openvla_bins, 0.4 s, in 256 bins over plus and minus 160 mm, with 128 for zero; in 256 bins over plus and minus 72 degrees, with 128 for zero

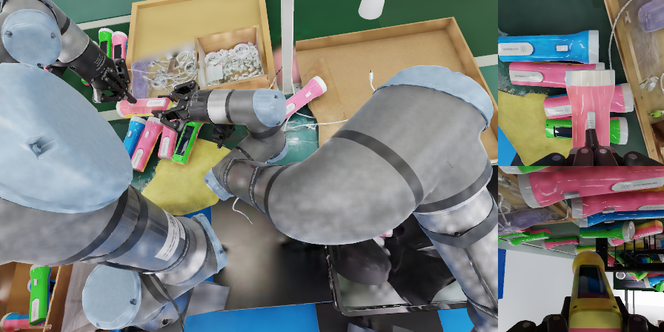R -223 -150 762, -89 -10 45, -27 90 -35, 42. L -298 -168 768, 37 44 82, 27 -89 35, 0. Camera 776, -12 -39 -91

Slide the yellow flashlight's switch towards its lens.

128 128 128 128 128 128 39 134 128 125 126 130 126 118
